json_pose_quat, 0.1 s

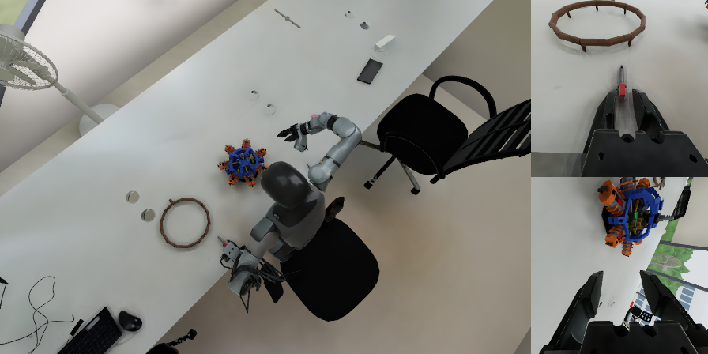R 265 -216 152, 50 60 -63, 41 48 78, 51. L 102 275 12, 86 6 -51, 8 -100 2, 21. Camera -76 196 1235, 23 -20 -95, -68 -74 -1
{"right": {"position": [0.265, -0.216, 0.152], "rotation": [0.144, 0.314, 0.847, 0.405], "gripper": 0.051}, "left": {"position": [0.102, 0.275, 0.012], "rotation": [0.011, -0.868, -0.042, -0.496], "gripper": 0.021}}

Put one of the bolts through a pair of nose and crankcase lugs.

{"left": {"position": [0.103, 0.278, 0.005], "rotation": [0.016, -0.867, -0.040, -0.496], "gripper": 0.022}}
